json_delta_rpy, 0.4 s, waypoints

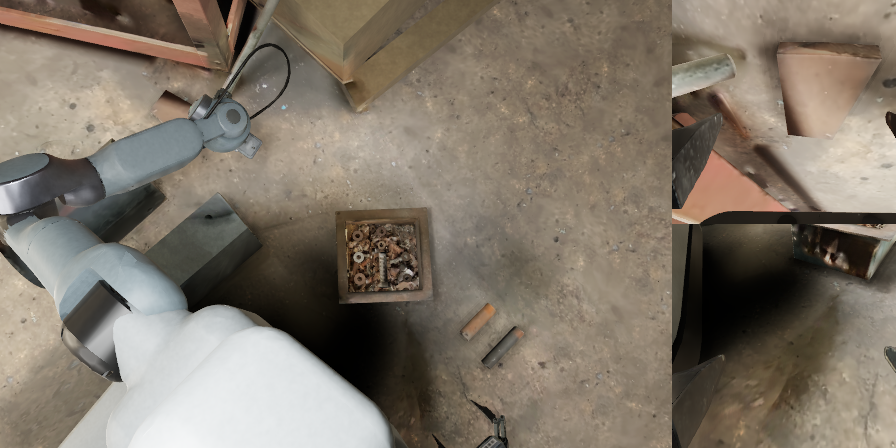R 153 -259 143, 14 82 -56, 97 -21 -7, 100. L 320 538 97, 9 46 -88, -99 -8 -14, 101. Camera 130 13 1455, 14 11 -98, 63 -78 0

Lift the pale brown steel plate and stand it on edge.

{"right": {"position": {"x": -18.7, "y": 0.6, "z": -3.3}, "rotation": {"roll": 2.9, "pitch": -5.7, "yaw": 4.4}, "grip": 1.00}, "left": {"position": {"x": -11.8, "y": 14.2, "z": -29.9}, "rotation": {"roll": 2.5, "pitch": 7.9, "yaw": -0.5}}}
